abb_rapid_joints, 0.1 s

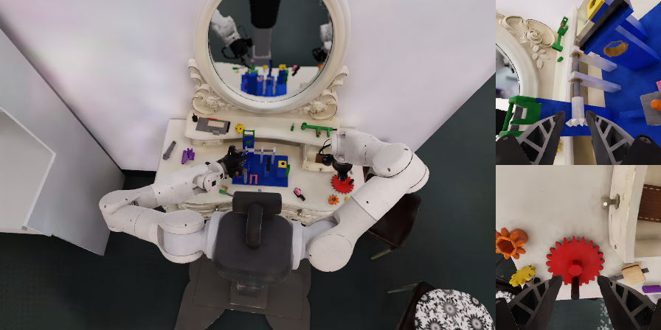R joints -135 51 98 -100 46 24 42, 387 -380 94, 0 -22 -98, 100 -6 1, 44. L joints 47 -25 -16 -123 8 21 -5, 438 53 136, 68 -59 -43, -53 1 -85, 25. Camera -199 12 1242, 47 2 -88, 6 -100 1
T_ROB_R: MoveAbsJ [-135.1,51.1,97.9,-99.7,45.7,23.7,42.0], vmax, fine, tool0;
T_ROB_R: g_MoveTo 43.5;
T_ROB_L: MoveAbsJ [47.3,-24.8,-16.2,-123.2,7.8,21.0,-5.1], vmax, fine, tool0;
T_ROB_L: g_MoveTo 24.9;

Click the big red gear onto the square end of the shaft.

T_ROB_R: MoveAbsJ [-137.8,52.6,97.4,-98.7,46.3,24.6,40.9], vmax, fine, tool0;
T_ROB_R: g_MoveTo 42.8;
T_ROB_L: g_MoveTo 24.1;
